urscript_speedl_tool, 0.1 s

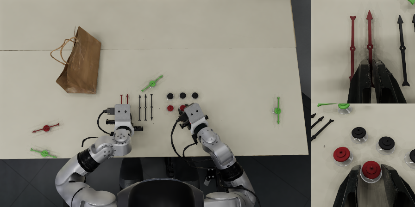R 97 847 133, -42 58 70, 86 1 51, 23. L -102 846 115, -1 77 64, 100 1 1, 3. Camera 860, 0 98 18, 100 0 0

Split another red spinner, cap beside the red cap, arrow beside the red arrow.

speedl(in_tool([-0.009, 0.003, 0.003, -0.02, -0.03, 0.00]), a=5) # right
rq_move(138) # right
speedl(in_tool([0.000, 0.000, 0.000, 0.00, 0.00, 0.00]), a=5) # left
rq_move(198) # left
